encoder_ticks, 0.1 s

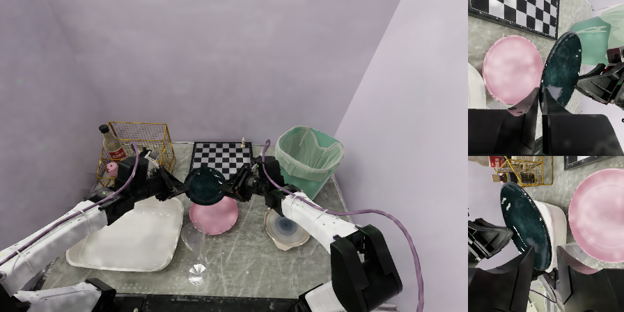R joints 24 86 57 -2 -28 59, 333 -36 193, 49 74 -46, -3 -52 -86, 30. L joints -23 70 52 -14 10 -53, 322 107 212, 71 -49 -51, 6 -67 74, 5. Camera -99 -64 803, 70 0 -71, 3 -100 2
2320,3028,2693,2025,1724,2725,30,1785,2850,2645,1893,2162,1447,5

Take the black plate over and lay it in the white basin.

2288,2992,2696,1961,1700,2693,30,1787,2841,2654,1908,2177,1438,0
